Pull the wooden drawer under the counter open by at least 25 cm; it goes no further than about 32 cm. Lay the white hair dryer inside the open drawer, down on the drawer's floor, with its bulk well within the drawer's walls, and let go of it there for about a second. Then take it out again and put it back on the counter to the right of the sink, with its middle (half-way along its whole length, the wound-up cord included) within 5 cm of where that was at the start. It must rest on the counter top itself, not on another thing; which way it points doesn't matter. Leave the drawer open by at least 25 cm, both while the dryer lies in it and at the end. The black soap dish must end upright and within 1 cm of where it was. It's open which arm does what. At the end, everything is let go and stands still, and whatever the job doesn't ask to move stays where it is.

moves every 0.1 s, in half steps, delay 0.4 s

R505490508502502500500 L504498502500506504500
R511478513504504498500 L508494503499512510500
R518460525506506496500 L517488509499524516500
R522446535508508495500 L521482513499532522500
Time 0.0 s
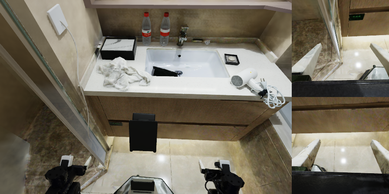C550 R579696304506550587600502492101 L410693309503547588600504494101

R525436543508510495500 L525482514498536526500
R527434546508512495500 L525480516498538528500
R529432550510512493500 L523482521498536528500
R529434550510512493500 L526484524498538528500
R525434550508512495500 L522488529496536530500
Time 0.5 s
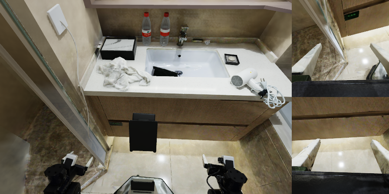C550 R583687309513544589599499486101 L413691310513548586595520475101

R525434552508512495500 L524488533496536530500
R527432552508514494500 L525492543496536530500
R521434553508510494500 L521496549494532532500
R525432552510514493500 L530508560492534533500
R520432555510512495500 L531516570494532534500
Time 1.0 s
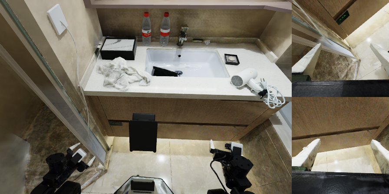C550 R592670320527535590596497472101 L419688316527555579571544445101

R519432553508514495500 L543536579492532533500
R519432553508514495500 L540548590492524533500
R521430553508518495500 L546564587492518531500
R519430553508516495500 L547572583496510528500
R519428553508518495500 L555580571498508524500
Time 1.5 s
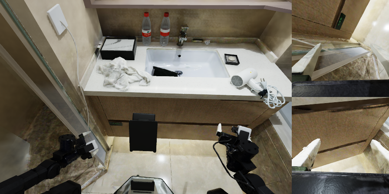C550 R599652331541524588591495459101 L425689330530567568535559427101

R519428551508520495500 L556586565497506522500
R513428553508518497500 L558590556501502520500
R506432556508516501500 L559594552505500520500
R503436554506514504500 L561598542507500518500
R503442552506514502500 L561602538509500515500
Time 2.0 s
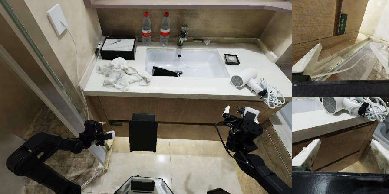C550 R606633341556515581583496444101 L435704351519574564512563423101

R503454540504512500500 L554602533513500513500
R500468532502508500500 L548604531517502511500
R497486520 L532584524514502507500
R497496510 L519566517512502505500
R498502504 L509532511508500503500
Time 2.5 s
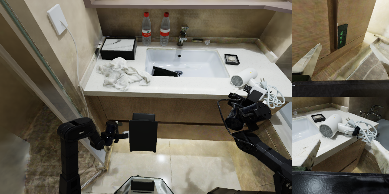C550 R610616351568509572573500431101 L448726364507570571502571429101

R496502506 L502512504
R498502504
R498500504
hold
hold
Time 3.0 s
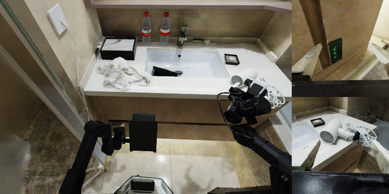C550 R610613353570509571571501429101 L454741368505563578497578437101

hold
hold
hold
hold
L501512514
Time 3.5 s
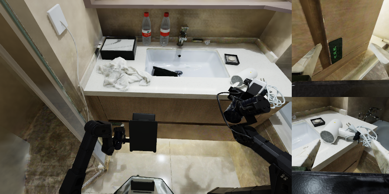C550 R610613354570509571571500430101 L454741369504563578497578437101

L502522528
L500528538
L498532538
L500536526
L499540514
L500544502
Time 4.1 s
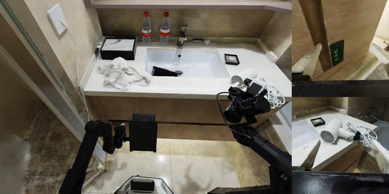C550 R610613354570509571571500430101 L455743373504562578498578438101

L498542498
L497538490
L495534480490504503500
L493530458482504503500
L492528436476504504500
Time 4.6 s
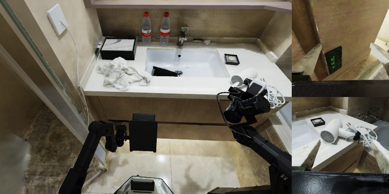C550 R610613354570509571571500430101 L455749377503561579499580439101

L492522408472504506500
L498498406476502502500
L500488400476502502500
L497488394474504502500
L497488392474504502500
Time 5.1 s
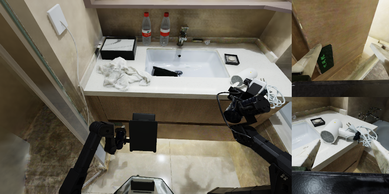C550 R610613354570509571571500430101 L454753369503567574498574433101

L495486394474502502500
L495486394472502502500
L495484394472504502500
L495484394474504502500
L495484394474504502500
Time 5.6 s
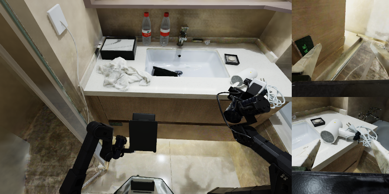C550 R610613354570509571571500430101 L453751345503582558497558419101

L495484394474504502500
L495482396474504502500
L496482400474504502500
L496482404474504502500
L497484420480504501500
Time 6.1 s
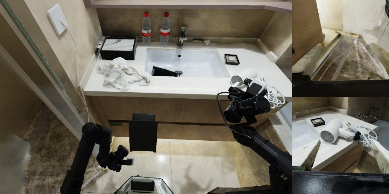C550 R610613354570509571571500430101 L452748319502593537497537407101

L498486436484504501500
L499492456488504499500
L498494472492504501500
L499498486
L499500492
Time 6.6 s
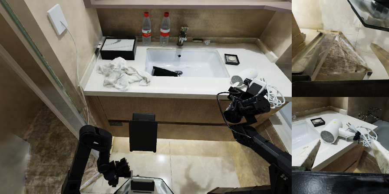C550 R610613354570509571571500430101 L451744297500598518497518402101

hold
hold
hold
L501500512504498498500
L502500526508500497500
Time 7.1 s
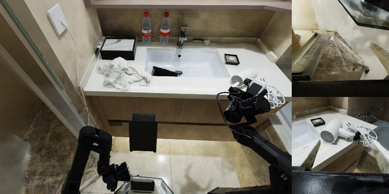C550 R610613354570509571571500430101 L450743292500599513495513401101

L502500560518500499500
L499500586526498500500
L501498606530494498500
L503498614532494498500
L504498620534494496500
L504498618534496498500
L499500616532494498500
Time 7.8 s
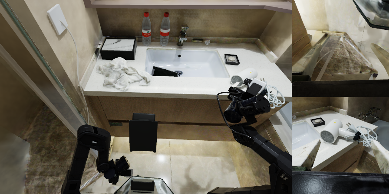C550 R610613354570509571571500430101 L451743304502596526493526404101

L501502616532496498500
L500502618532496498500
L499504616532496498500
L500506618532496498500
L501512616532496498500
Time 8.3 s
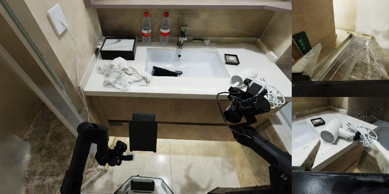C550 R610613354570509571571500430101 L453741334504584554495554416101

L501514602524496498500
L500518588516496499500
L498516570508498501500
L498516556
L499514542
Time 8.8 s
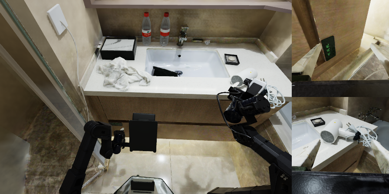C550 R610613354570509571571500430101 L455742362505567574497575433101

L498512536
L497508520
L497504508
L498512500
L498518500
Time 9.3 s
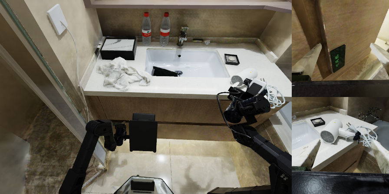C550 R610613354570509571571500430101 L455745377504562578497578438101

L496526498
L496528500
L496528500
L496532496
L494530492
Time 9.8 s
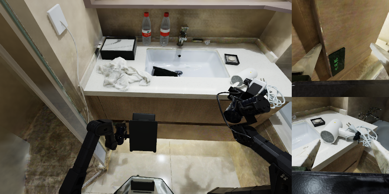C550 R610613354570509571571500430101 L455748379504563578497578437101

L493528490494502504500
L491528489492502505500
L491528487492502505500
L491528487492502505500
L491528489492502505500
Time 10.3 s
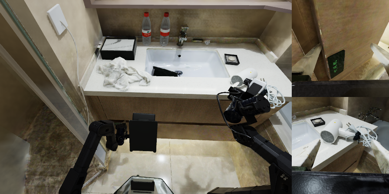C550 R610613354570509571571500430101 L456749380505559581500581441101

L491528489492502505500
L491528489492502505500
L491540479490502507500
L490552471490502507500
L490564465490502507500
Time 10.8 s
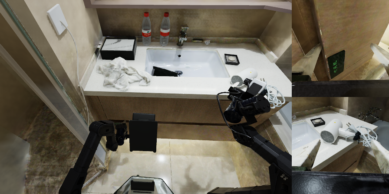C550 R610613354570509571571500430101 L456749381505559581500581441101

L489574457486502507500
L487570447481504509500
L486568439475506512500
L485566423469506514500
L484564411467504514500
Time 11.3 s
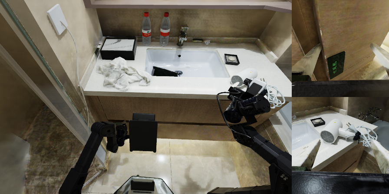C550 R610613354570509571571500430101 L456749381506554584503584446101

L483562393463506514500
L482562381459508515500
L479556365455508515500
L481552355453508515500
L478548347449510517500
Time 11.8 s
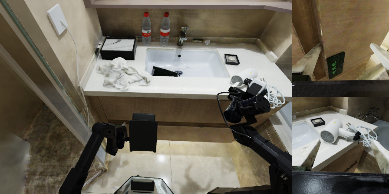C550 R610613354570509571571500430101 L456749376506555583505583444101

L478542349449512517500
L478536349449514517500
L476532349449514517500
L476528349449514517500
L476524349451516517500
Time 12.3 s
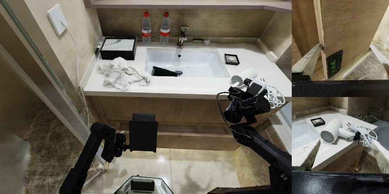C550 R610613354570509571571500430101 L456748355505569572507572431101

L478518345449516515500
L476514343449516515500
L476510341449516513500
L476506341447518513500
L474504351451520513500
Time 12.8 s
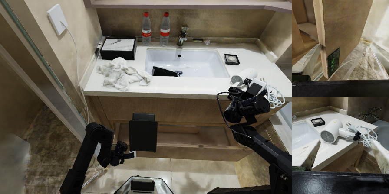C550 R610613354570509571571500430101 L455745333505583555506555416101

L477502365455518511500
L481506393462514508500
L485506419468510506500
L488510441474508506500
L489510451478508505500
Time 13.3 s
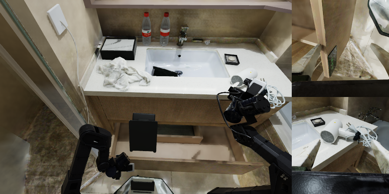C550 R610613354570509571571500430101 L453742307503595532502532405101

L490512463482506505500
L488512467482506505500
L488514467484508505500
L488514467484506505500
L488514467484506505500
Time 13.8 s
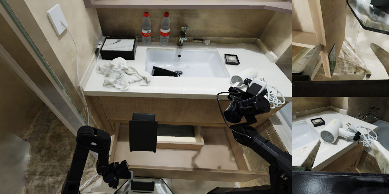C550 R610613354570509571571500430101 L452741296503598521499521402101

L488514467484508505500
L486514469484508505500
L486514469484508505500
R497508514498506502500 L486494475484508507500
R496514528498510502500 L489476481484508505500
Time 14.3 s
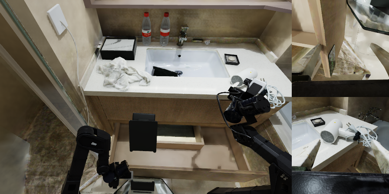C550 R610613354570509571571500430101 L452741296503598521500521402101

R490526559494514504500 L481446489488504505500
R487536579488518507500 L484420505
R484544595486522507500 L474408506
R481550603484524507500 L454408503
R492558599486520505500 L456428503
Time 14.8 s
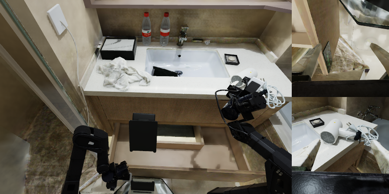C550 R610614357573510567567503426101 L449738292499599512495512401101

R504562590488514503500 L470448504
R516556561490508501500 L488474503
R521546541492504499500 L498492502
R517524517
R508506505
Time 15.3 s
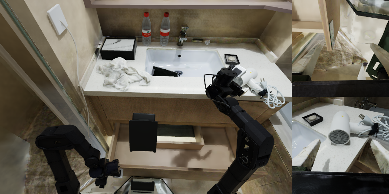C550 R608622377583521552553504415101 L440719293500599512496512401101

hold
hold
hold
hold
R510506501
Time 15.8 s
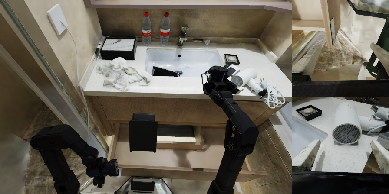C550 R611630384584523549550500413101 L439717293501599512496512401101

R520516507
R533516514500500500493
R539514520498500498493
R527508514
R523508513
R521506515
R523506515
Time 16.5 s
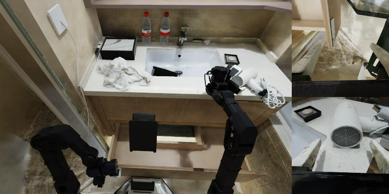C550 R616631386584523550551501414097 L439717293501599512496512401101

R519506513
R510506507
R510506507498502500495
R511506509500500500495
R513506511
